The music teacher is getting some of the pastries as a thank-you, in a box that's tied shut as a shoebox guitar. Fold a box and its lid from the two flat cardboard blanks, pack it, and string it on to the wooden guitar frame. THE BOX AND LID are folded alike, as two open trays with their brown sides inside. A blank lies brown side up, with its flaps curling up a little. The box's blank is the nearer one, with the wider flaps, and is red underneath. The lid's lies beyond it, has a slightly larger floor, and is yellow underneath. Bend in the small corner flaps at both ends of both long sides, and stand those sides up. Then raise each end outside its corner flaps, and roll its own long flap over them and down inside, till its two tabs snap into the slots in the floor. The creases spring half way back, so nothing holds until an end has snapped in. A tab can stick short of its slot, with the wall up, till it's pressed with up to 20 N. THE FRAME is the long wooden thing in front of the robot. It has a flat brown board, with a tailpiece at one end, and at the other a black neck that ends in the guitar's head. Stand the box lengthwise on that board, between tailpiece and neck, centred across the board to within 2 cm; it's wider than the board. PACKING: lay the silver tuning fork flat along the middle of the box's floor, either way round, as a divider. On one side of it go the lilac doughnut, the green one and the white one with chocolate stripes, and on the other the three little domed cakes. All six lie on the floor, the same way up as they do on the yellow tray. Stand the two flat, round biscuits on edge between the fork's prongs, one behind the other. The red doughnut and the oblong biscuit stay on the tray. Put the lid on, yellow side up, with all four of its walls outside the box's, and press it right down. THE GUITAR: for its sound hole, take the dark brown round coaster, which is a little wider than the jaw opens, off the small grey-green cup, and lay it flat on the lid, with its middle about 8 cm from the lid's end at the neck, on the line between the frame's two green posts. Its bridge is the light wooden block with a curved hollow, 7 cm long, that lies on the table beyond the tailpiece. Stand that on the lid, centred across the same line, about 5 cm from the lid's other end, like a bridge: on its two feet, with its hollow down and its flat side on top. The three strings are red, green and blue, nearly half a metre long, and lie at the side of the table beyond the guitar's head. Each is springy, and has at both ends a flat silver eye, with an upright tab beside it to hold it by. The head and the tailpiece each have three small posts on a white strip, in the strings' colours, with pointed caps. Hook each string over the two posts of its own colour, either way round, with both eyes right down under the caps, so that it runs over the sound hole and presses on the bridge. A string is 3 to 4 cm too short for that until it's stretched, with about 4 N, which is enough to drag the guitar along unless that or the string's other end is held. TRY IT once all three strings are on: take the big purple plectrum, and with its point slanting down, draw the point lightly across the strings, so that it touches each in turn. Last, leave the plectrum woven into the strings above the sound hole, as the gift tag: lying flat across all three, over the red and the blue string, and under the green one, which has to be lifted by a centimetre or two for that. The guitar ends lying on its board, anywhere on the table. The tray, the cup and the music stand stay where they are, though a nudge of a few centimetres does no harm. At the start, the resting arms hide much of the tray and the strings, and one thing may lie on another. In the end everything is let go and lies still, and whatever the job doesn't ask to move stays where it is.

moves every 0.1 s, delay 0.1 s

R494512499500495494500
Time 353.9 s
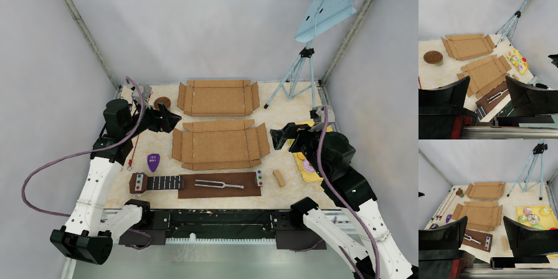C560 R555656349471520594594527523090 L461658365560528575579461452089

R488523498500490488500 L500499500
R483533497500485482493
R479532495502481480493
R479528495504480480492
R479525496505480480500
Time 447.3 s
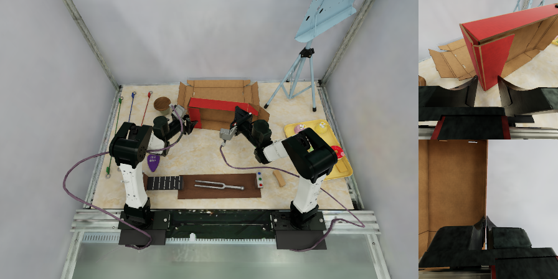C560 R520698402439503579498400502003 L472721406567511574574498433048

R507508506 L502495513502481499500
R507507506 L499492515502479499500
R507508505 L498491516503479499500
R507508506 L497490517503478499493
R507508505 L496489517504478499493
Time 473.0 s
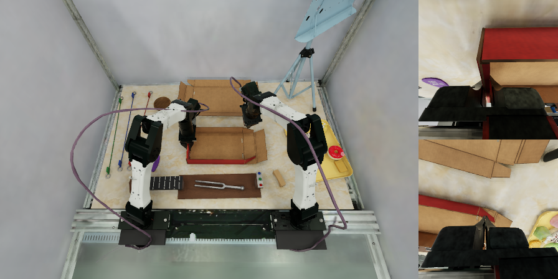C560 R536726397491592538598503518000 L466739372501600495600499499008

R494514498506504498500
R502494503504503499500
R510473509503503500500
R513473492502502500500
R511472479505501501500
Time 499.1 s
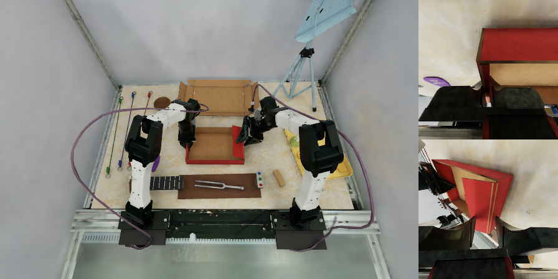C560 R527726375436576512577564503048 L465739372500600494600500499008

R503509494496503494500 L503500500
R503509495496502494500 L503500500
R503509495496502494500 L503500500
R503509495496502494500 L503500500
R503509495496502494500 L503500501
R503509495496502495500 L502500501
R503509495496502495500 L502500501
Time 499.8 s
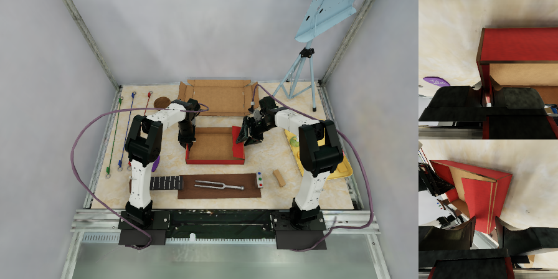C560 R527726374438577511578563502048 L465739372500600494600500499008

R503508495497502495500 L502500501
R503508495497501496500 L502500501
R503507495497501496500 L502500501
R502507495497501496500
R502507496497501496500
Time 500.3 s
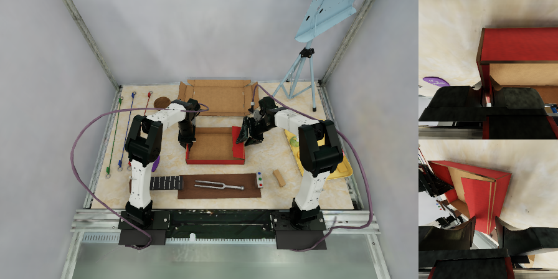C560 R527726374439578511579562501048 L465739372500600494600500499008

R502507496497501496500
R502507496497501497500
R502507496497501497500
R502507496497501497500
R502507496497501497500
R502507496497501497500
R502510495497501491500
R501512495497501485500
R500514495497501480500
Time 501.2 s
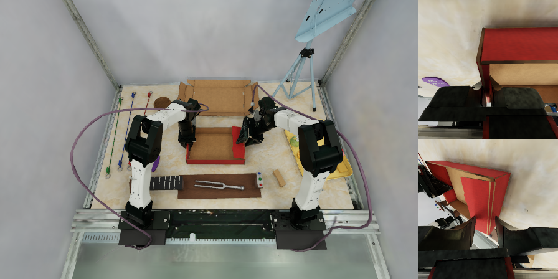C560 R527727374441580511581559501048 L465739372501600494600499499008

R501516495497501478500
R502518495496502478500
R502520495496502478500
R503522495496503477493
R505523495496503477493
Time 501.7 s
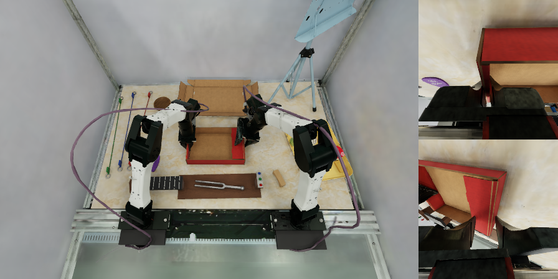C560 R526729374462592512593538502047 L465739372501600494600499499008

R505523495496503477491
R505523496496503477494
R506523496496502480484
R507522496497502483487
R506521496497502487491
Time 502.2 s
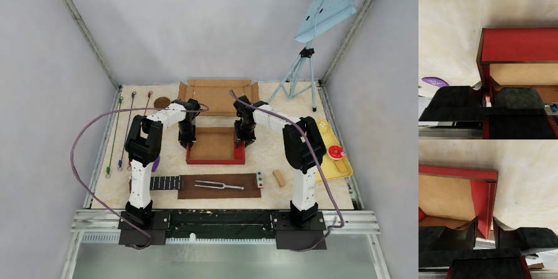C560 R528733374488599511599512501032 L465739372501600494600499499008

R504521496497502488500
R503518497497502491500
R503515497498502493500
R503511497498502496500
R502510498499501497500
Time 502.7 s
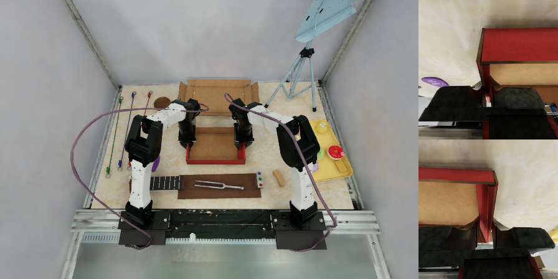C560 R528736373497599510600503500027 L465739372501600494600499499008

R502510498498501497500
R502510498498501497500
R502509498498501497500
R502509498498501497500
R502509498498501497500
R502509498499501497500
R502509498499501497500
R502509498
R502508498
R502508498
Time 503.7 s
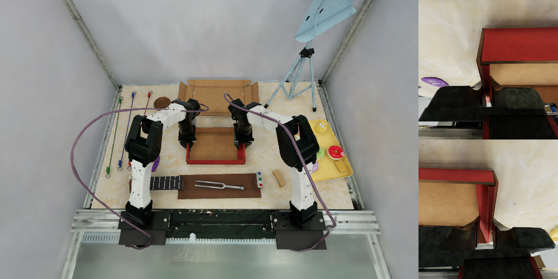C560 R528736373498600510600502499027 L465739372501600494600499499008

R502508498
R502508498
R502508498
R502508498
R502506498
R502503499
R501501499
R502501499
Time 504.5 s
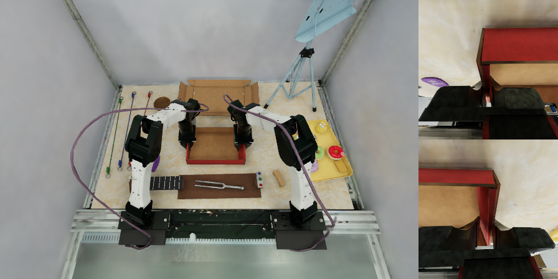C560 R529738373500600509600500499027 L466739372501600494600499499008

R501501499
R501501499
R501501499
R501501499
R501501499
R502501499
R501501499
R501501499
R503502499500500500486
R505502499499500500486
R505502499499500501476
R504502499499500502483
R502502498499500503489
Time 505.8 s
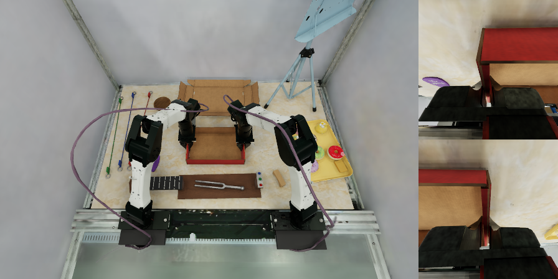C560 R530738373503599510600497499010 L465739372500600494600500499008

R500501498499500503492
R500502498499500503492
R500502498499500503492
R500501498499500503492
R500501498499500503492
R500502498499500503492
R501502498499500503492
R500502498499500503492
R500501498499500503492
R500501498499500503492
R500502498499500503492
R501502498499500503492
R501501498499500503492
R500501498499500503492
R500502498499500503492
R500501498499500503492
R500500499499500503514
R500499499499500503500
R500498500499500503513
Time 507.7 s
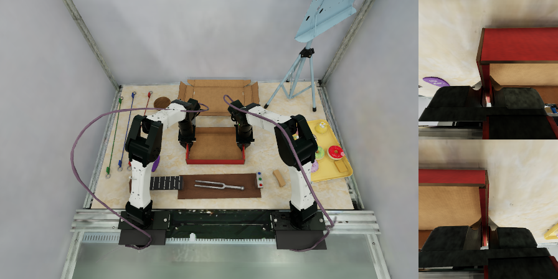C560 R530738373503600509600498499014 L465739372501600494600499500008

R501497500 L498500499
R502481499 L497500499
R502464499 L497500499
R501449500 L498500499
R501436502 L497500499
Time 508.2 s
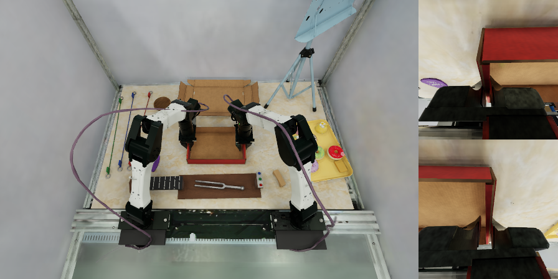C560 R530736372503600508600498499021 L466739372503600494600497500008

R497440495502494504500 L496500498
R494446487503489505500 L496500498
R488458478504482506505 L496500498
R482468472505475506500 L496500498
R480478469504472506505 L495500498
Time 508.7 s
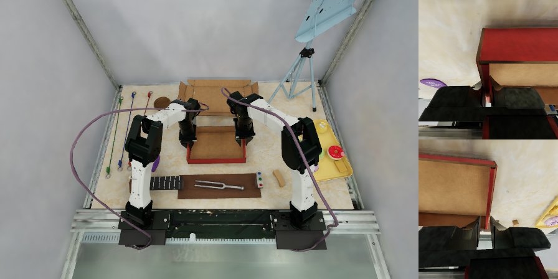C560 R528723370501600509600498507024 L467739372503600494600497499008

R482485468504470505500 L495500498
R484488472504471506500 L495500498
R484488475505471506500 L495500498
R483487475506471507506 L495500498
R481486476506470507506 L495500498
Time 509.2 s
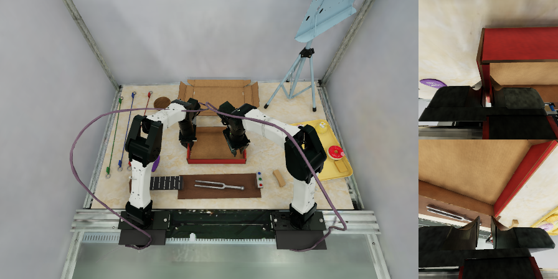C560 R520721357495599510592501539028 L467739372503600494600497499008

R481486475506470508506 L495500498
R481487476506470508500 L496500498
R482488475506470508500 L496500498
R482488476506471507500 L497500498
R481488476505471507505 L496500498
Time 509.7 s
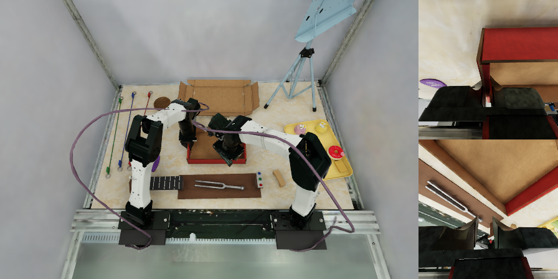C560 R513720346487599511573502568034 L467739372503600494600497499008

R480488476505470508505 L497500498
R481490475505470508506 L496500498
R482491474505470508500 L497500498
R483494477505472508505 L496500498
R485496481504475508500 L497500498
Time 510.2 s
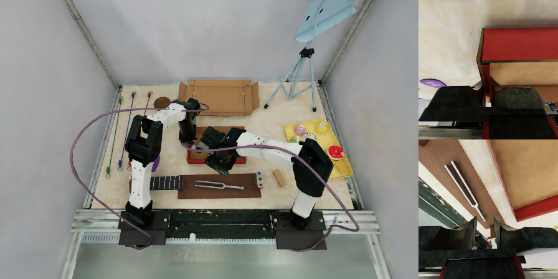C560 R506720336480598508546502589041 L467739372503600494600497499008

R488497486504478507500 L497500498
R491495493503485507500 L497500498
R492494494503487507500 L496500498
R492494495502488507500 L496500498
R493494493502488507500 L497500498
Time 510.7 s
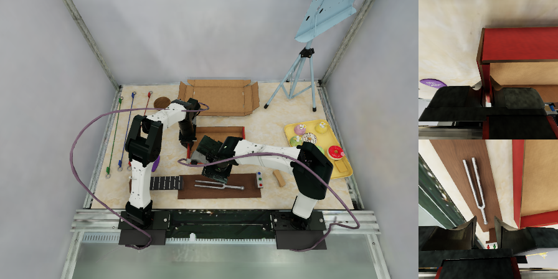C560 R503722330477597506528501596043 L467739372503600494600497499008

R493495492502488507500 L497500498
R493495492502488506500 L497500498
R493495493502489506500 L496500498
R492493495502490507500 L497500498
R494493497501492506500 L497500498
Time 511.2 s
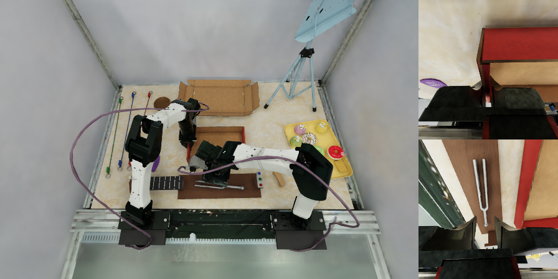C560 R502724328475597505518500598043 L466739372503600494600497500008

R496492498501494506500 L497500498
R496490499501496506500 L497500498
R497490499501496505500 L498500498
R497490499500496505500 L498500498
R497490499500496505500 L498500498
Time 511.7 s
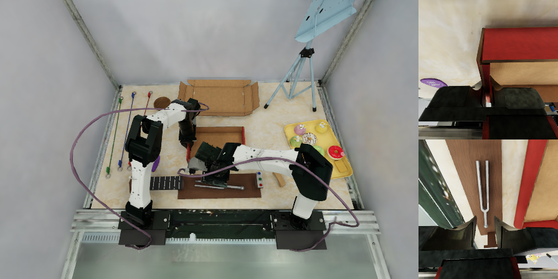C560 R501724327474597505515499599043 L466739372503600494600497500008

R498490499500497505500 L498500498
R498490499500497505500 L498500498
R498490500500497505500 L498500498
R498490500500497505500 L498500498
R498490500500497505500 L498500498
R498490500501497505500 L498500499
R498490500501497505500
R498491500501497505500
R498493500500498504500
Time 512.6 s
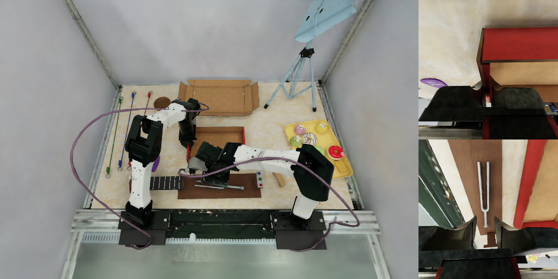C560 R501723327473596504514499599043 L466739372502600494600497500008

R499495500500498503500
R499495500500498503500
R499495500500498503500
R499495500500498503500
R499495500500498503500
R499495500500499503500
R499495500
R499496501
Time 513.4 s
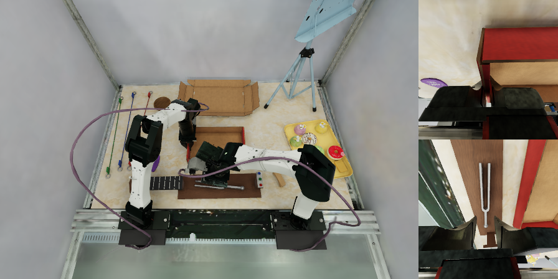C560 R501723327471596504512500599043 L466739372502600494600498500008

R500498501
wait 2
R500498501
R500498502
R500498502
R500499502 L502500499
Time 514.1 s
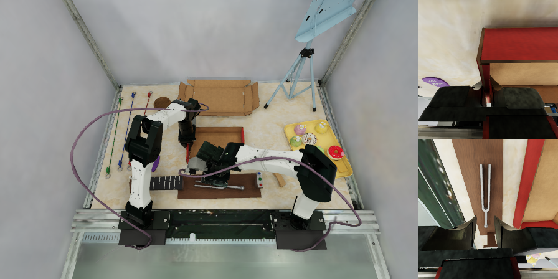C560 R501722326470595504512500599043 L465739372501600495600499500008

L502500499
L502500499
R500510501 L502500499
R500520500500499500500 L502500499
R500519499 L502500499
R498521500 L502500499
R495521502 L502500499
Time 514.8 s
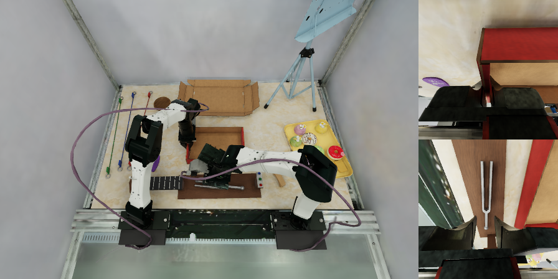C560 R501726326470595504511500599043 L465739372501600495600499500008

R496521502 L502500499
R498523501 L502500499
R498522501 L502500499
R499521501 L502500499
R499517501 L502500499
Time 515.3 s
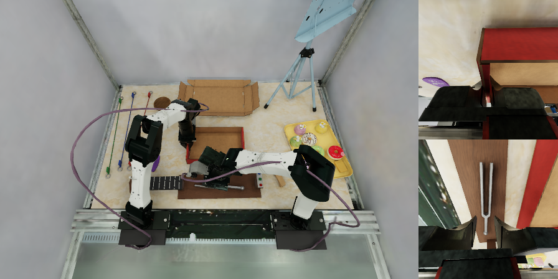C560 R501730326468595504511499599043 L465739372501600495600499500008

R499516501
R500516500
R501518500
R502520499499500497500
R501517500
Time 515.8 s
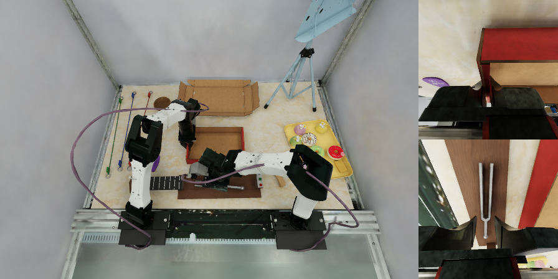C560 R500733326468594505510499599043 L465739372501600494600499500008

R500514500
R500510500
R501509500
R502509500
R502510500499500497500
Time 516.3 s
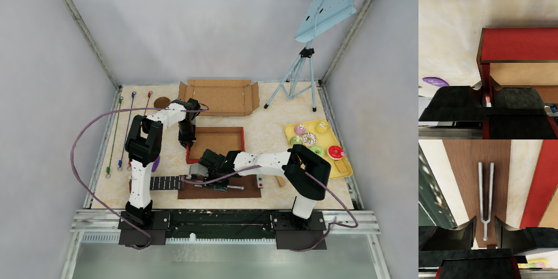C560 R500735326467594505510499599043 L465739372501600494600499500008

R502510500499500497500
R502510500499500497500
R503510500499500497500
R502510500499500497500
R502508500
R502506500
R502505500
R502505500
R501505500
R501505500
R501505500
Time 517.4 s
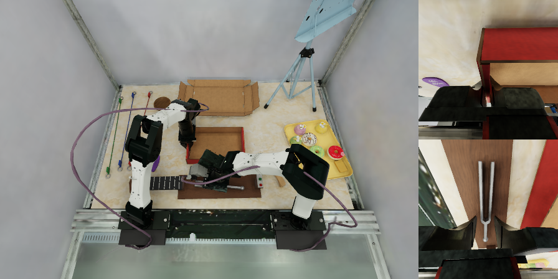C560 R500736326469595504510499600043 L465739372501600494600499500008

R501504500
R501504500
R501503500
R501504500
R501504500
R501504500
R501504500
R501504500
R501503500
R501502501
hold
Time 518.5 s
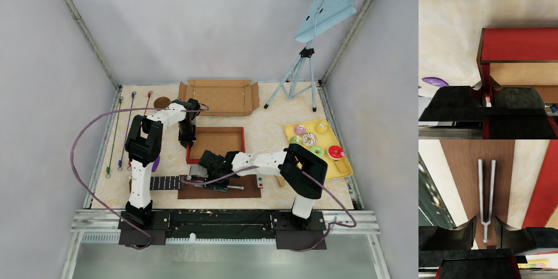C560 R500737326470595504510499600043 L465739372501600494600499500008

hold
hold
hold
L500500501
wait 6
R500499500500501500487
R500499500500501500487
R500499500500500500491
hold
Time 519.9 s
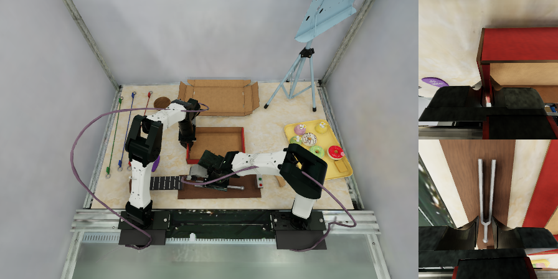C560 R500737326470595503510500600031 L466739372501600494600499500008

hold
hold
R500499500500500500484
R500499500500500500484
R500499500500500500488
R500499500500500500490
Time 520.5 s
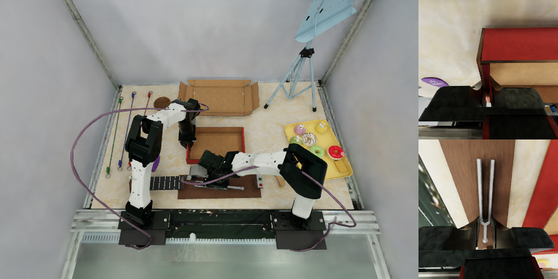C560 R501737326470595504510499600026 L466739372501600494600499500008

R500499500500501500490
R500499500500501500490
R500484500
R500469500
R500464500
R498452501
R497444501501501503490
R499448500501501503490
R500447500
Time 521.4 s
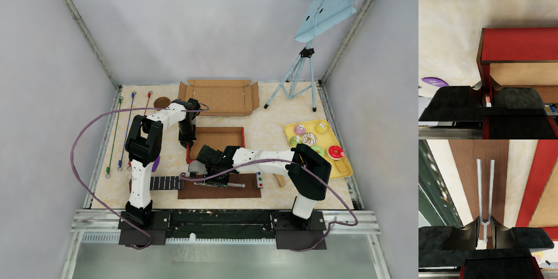C560 R501729326472596503510500600026 L466739372501600494600499500008

R503447498
R504453498
R510450498500500501490
R518450497
R519458497
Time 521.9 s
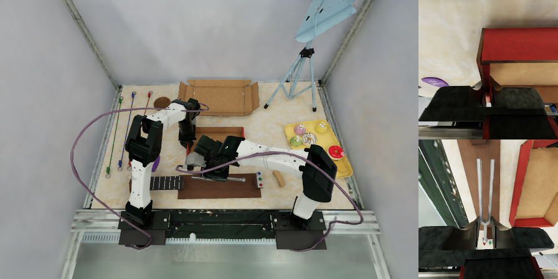C560 R500712327471596503510500600026 L466739372501600494600499500008

R529467498501497502490 L500489499
R538478498500495502490 L500478497
R535486497500495501490 L500477497
R540493494499494500490 L499469494
R540497493499492500490 L499462492
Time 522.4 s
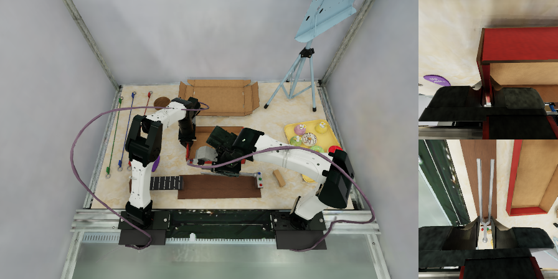C560 R511703328470595504509498600026 L466737372501600493600499500008

R534500492498493500490 L499463493503500499493
R537498494498493501490 L502461484505499498493
R538497495499492502490 L505464474505499498493
R532499493499492502490 L505471473504499498493
R521498492499494501490 L505480464
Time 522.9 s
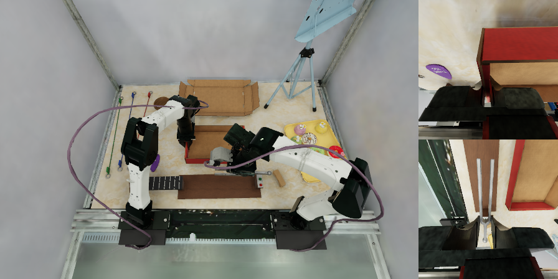C560 R525703329471596503503498600026 L466728367501600493600499499008

R507498492498495501490 L504489460
R501500492497496501490 L503493465
R501501492497497501490 L506492465503497499493
R500500493498498501490 L509491467504496497493
R500500493498498501490 L506492471504496497493
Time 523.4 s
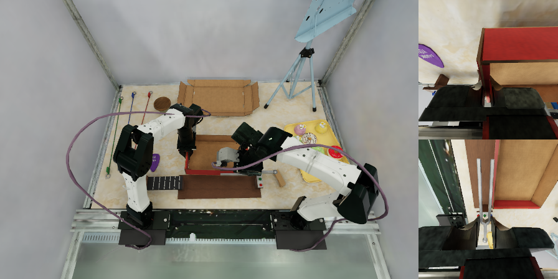C560 R529703328471596502500498600026 L467726353499600491600501499008

R501500493 L507492467504497498493
R501500493 L509493466504497497493
R501500493 L507495470503497497493
R501500493 L506495468503497497493
R501500493 L505496473503496497493
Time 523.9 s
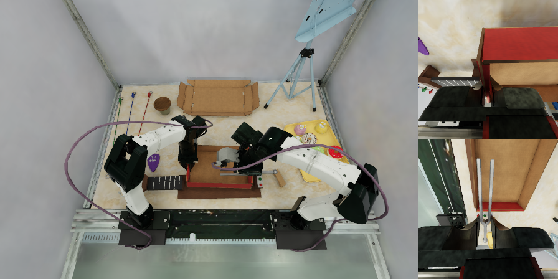C560 R529703328471596502500498600026 L470725339498600491600501499008

R501501494 L504497474503496497493
R500500495 L504498476502497497493
R500499497 L504498480503497497493
R499499498 L502499482502497497493
R499499498 L502499487502498497493
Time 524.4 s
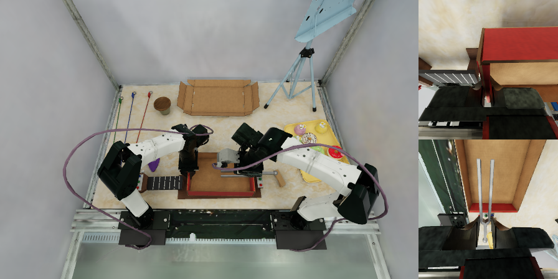C560 R529703327470596500499500600026 L470726331498600492600502501008

R500499499 L501499489502498497493
R500499499 L502499490502498497493
R500499499 L501499488502498497493
L501498488502499497493
R500499498 L501498488502499497493
